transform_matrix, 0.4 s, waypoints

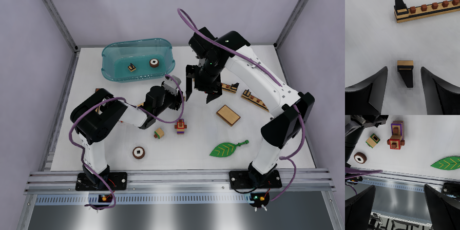R 246 -71 238, 12 23 -97, -2 -97 -23, 73. L 373 -7 70, 75 -59 -29, -61 -79 4, 52. Camera -165 17 872, 48 0 -88, -1 -100 -1
right matrix: 0.993 -0.018 0.120 0.246 -0.045 -0.972 0.229 -0.071 0.112 -0.232 -0.966 0.238; gripper: 0.073
left matrix: 0.247 -0.611 0.752 0.373 -0.148 -0.791 -0.594 -0.007 0.958 0.035 -0.285 0.070; gripper: 0.052

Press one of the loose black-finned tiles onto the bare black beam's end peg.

right matrix: 0.992 -0.016 0.126 0.244 -0.047 -0.968 0.245 -0.071 0.118 -0.249 -0.961 0.239; gripper: 0.074
left matrix: 0.211 -0.607 0.766 0.375 -0.151 -0.794 -0.588 -0.009 0.966 0.009 -0.260 0.058
